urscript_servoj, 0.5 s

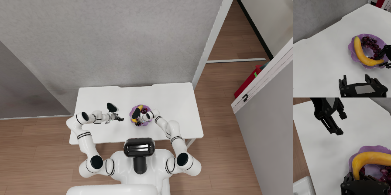R joints 72 119 -126 -25 75 45 -35, 426 48 85, 19 38 -90, 89 -45 0, 25. L joints -77 -70 24 -75 119 8 -58, 450 195 149, 40 -31 -86, -62 -78 0, 58. Camera -126 -43 1468, 50 0 -87, -2 -100 -1
servoj([1.2603, 2.0803, -2.2018, -0.4430, 1.3100, 0.7825, -0.6127]) # right
rq_move(154) # right
servoj([-1.3373, -1.2160, 0.4251, -1.3163, 2.0763, 0.1395, -1.0064]) # left
rq_move(18) # left

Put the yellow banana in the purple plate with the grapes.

servoj([1.1684, 1.9247, -2.2749, -0.8057, 1.2149, 0.8781, -0.3691]) # right
rq_move(150) # right
rq_move(12) # left
